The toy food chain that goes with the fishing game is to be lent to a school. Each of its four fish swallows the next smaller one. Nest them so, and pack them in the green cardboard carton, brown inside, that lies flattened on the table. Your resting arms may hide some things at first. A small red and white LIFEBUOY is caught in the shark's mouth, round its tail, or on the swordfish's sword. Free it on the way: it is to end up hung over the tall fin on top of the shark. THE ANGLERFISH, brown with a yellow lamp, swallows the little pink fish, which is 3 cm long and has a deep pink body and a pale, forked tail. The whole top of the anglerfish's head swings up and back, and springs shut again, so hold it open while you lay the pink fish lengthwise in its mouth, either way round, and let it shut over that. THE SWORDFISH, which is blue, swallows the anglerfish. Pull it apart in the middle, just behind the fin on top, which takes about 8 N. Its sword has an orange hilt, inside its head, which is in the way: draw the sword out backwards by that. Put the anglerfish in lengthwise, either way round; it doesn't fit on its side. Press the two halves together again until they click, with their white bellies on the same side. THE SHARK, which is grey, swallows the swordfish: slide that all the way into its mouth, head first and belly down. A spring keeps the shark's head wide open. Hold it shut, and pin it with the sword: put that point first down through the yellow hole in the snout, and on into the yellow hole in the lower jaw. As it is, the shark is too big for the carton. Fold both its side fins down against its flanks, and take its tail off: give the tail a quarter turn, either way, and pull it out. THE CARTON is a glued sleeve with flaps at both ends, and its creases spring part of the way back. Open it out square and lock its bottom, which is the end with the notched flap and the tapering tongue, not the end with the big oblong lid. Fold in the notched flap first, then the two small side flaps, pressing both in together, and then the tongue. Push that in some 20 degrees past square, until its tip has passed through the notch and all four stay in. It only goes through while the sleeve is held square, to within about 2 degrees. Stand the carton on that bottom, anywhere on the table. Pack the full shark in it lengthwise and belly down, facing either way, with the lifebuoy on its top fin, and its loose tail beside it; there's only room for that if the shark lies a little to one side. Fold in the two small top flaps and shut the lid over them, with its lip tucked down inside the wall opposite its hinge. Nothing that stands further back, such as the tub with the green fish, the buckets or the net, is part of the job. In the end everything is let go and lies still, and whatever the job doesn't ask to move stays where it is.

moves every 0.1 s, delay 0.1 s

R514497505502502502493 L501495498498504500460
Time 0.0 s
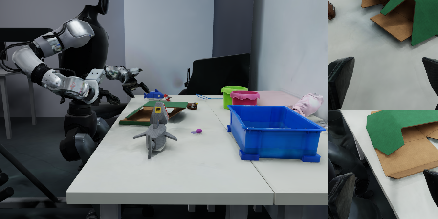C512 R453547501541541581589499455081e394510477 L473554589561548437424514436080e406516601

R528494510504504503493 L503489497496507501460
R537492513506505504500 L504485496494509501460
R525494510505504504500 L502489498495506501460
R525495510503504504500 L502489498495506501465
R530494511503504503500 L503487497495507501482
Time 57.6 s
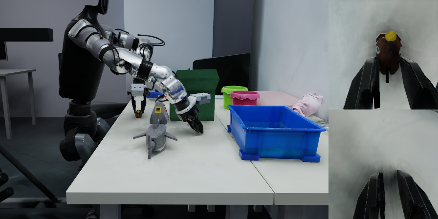C512 R529568480552583521539499408024e466509479 L474565539501599488400501499026e478498579

R492485531510493490500
R493485532511493488500
R495484530511493486500
R502483522509496488500
R503483518508496488500
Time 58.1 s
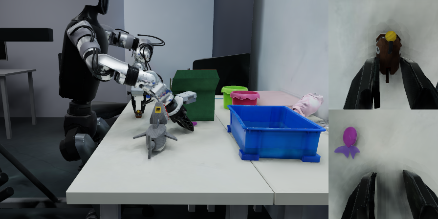C512 R522568490557575535547505412032e455513471 L474565539501599488400501499026e478498579

R503484516507497488500
R501485516507497489500
R504485511506498491500
R505485509505498492500
R504487508505499492500
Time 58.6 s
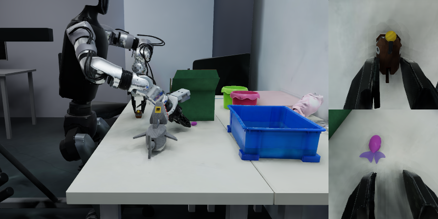C512 R520566496562566543552506415032e451516469 L474565539501599488400501499026e478498579

R503488508505498492500
R503487507504499492500
R503487508504498493500
R503488508504498493500
R504488507504499493500
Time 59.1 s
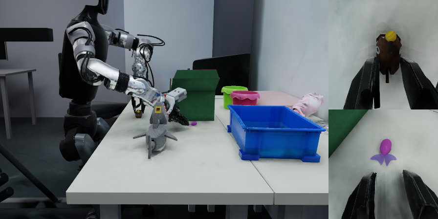C512 R519566499564560547554508416032e448517469 L474565539501599488400501499026e478498579

R504489505503499494500
R505490503502500495500
R506490501502500496500
R505491501501500497500
R505491501501500497500
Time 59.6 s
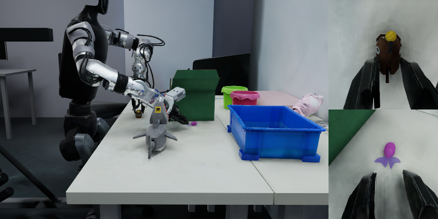C512 R519565500566558549555508417032e448518469 L474565539501599488400501499026e478498579

R505491501501500497500
R504493500
R503495500
R502497500
R501498500
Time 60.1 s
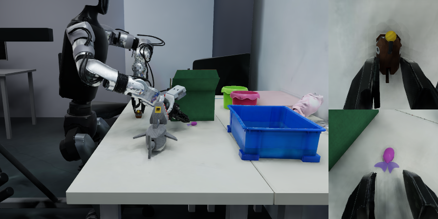C512 R520563500567556549555507417032e448518469 L474565539501599488400501499026e478498579

hold
hold
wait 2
R507504504499503500500
R513507508497506500500
R514510507496508500500
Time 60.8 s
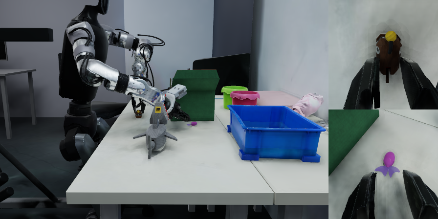C512 R522562502568554549554506416032e449518470 L474565539501599488400501499026e478498579

R508514505496505502500
R507512503497502502500
R506511502
R504510502
R503509504
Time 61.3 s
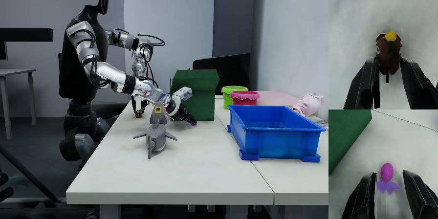C512 R527566504571556542549503413032e453520475 L474565539501599488400501499026e478498579

R503507504
R503507504
R503507504
R501506504
R499504502500500500477
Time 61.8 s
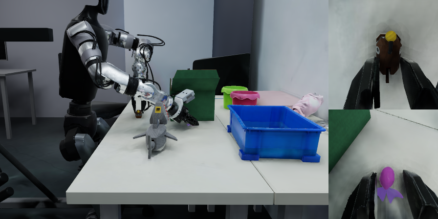C512 R529568505571557542549504413032e455520478 L474565539501599488400501499026e478498579

R498503502500499500477
R498503503500499500487
R498503503
R498503503
R498503502
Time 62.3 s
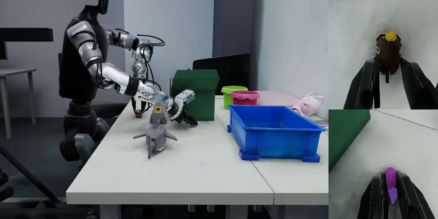C512 R529568505571556542549503413013e455521478 L474565539501599488400501499026e478498579

R498503501500500501504
R498502501
R498502501
R498502501
R499502501
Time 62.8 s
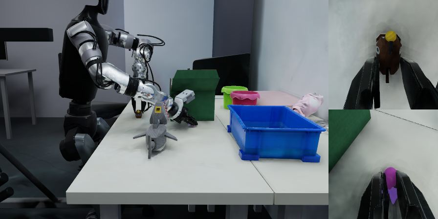C512 R529568505571556542549503413013e455521478 L474565539501599488400501499026e478498579

R499502500
R499502500
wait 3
R493495497 L500497500492500499500
R488489494 L501494500484500499500
R479482489 L500493499480501499500
R476476485 L498493496480503499500
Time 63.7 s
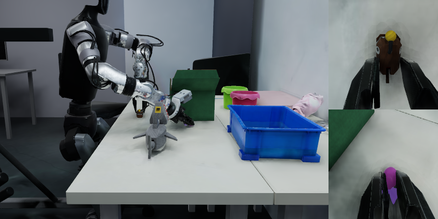C512 R524568504569558542550503414013e452520475 L475564541502598478400501495026e476498585

R481472489502500497500 L497494494483504500500
R481479500501492495500 L497494495481503499500
R477489504500485495500 L498494496479503499500
R471494507499480495500 L498494498476503499500
R469496511498478495500 L498493496475504499500
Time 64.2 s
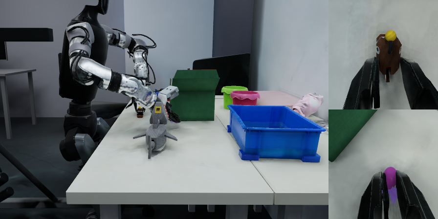C512 R511564500564560549559504419013e443516466 L475563541502588452400500495026e468498599

R469495516497478495500 L499493496475503498500
R469494518497478495500 L500494498476503498500
R469493522497478496500 L500494499476502498500
R469493524496478496500 L500494501476502499500
R481493516498485497500 L501495501484501499500
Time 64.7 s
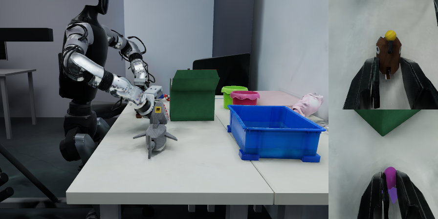C512 R496564508545561565582500443013e438513462 L474562541502564424400499497026e459501607

R480493518497485498500 L503495502484501498500e488514502
R478493521496484498500 L502495502482501498500
R483493518497487498500 L503495502485500498500
R482493520496486499500 L504495503485500498500
R480492523495484500500 L503496504482500499500
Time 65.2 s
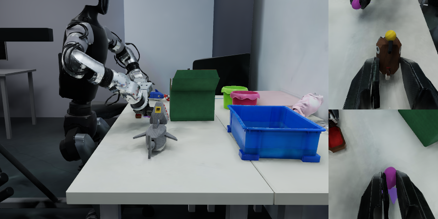C512 R487563517529564571593499463013e439511461 L474561542501544410400499498026e454508607

R484492518496487499500 L503496503485500499500
R485494516496488500500 L507496505493498498500
R487493517496489500500 L504497504
R488492518495488500500 L501498501
R490495512497492500500 L501498501
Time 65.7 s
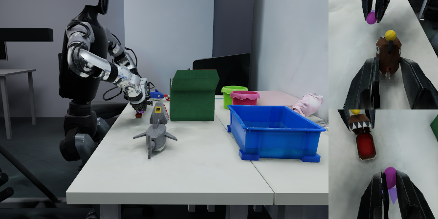C512 R480560524515568571598498480013e443510462 L474561542501531405400501499026e452513605

R493496509497493500500e505504504 L501498500
R494495509497494500500e505505505
R497493509498494499500
R500493507498495498500
R500495506499496499500
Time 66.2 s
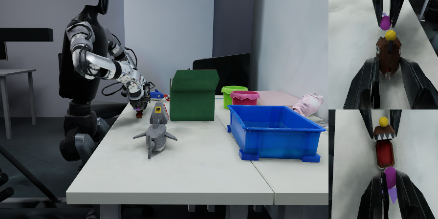C512 R475559530504573569600501493013e446512464 L474560542502530405400500498026e452513605

R498496506499496499500
R498496505499496499500
R499495506499496499500
R500495505499497499500
R500496503
